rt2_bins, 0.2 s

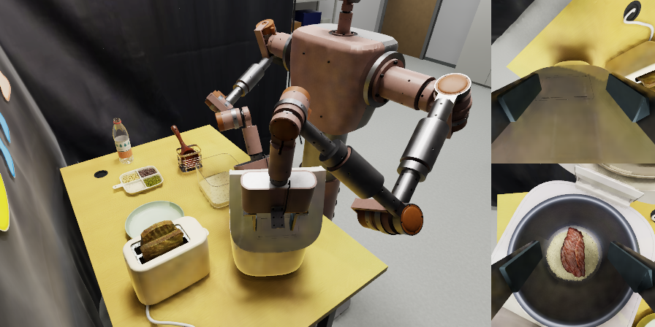R 406 171 191, 4 49 -87, 100 -9 0, 78. L 512 320 317, -11 -17 -98, 85 -53 0, 78. Camera 857 722 847, -46 -69 -56, -83 55 0

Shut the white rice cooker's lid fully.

0 136 108 157 137 126 119 0 124 120 127 127 128 127 0
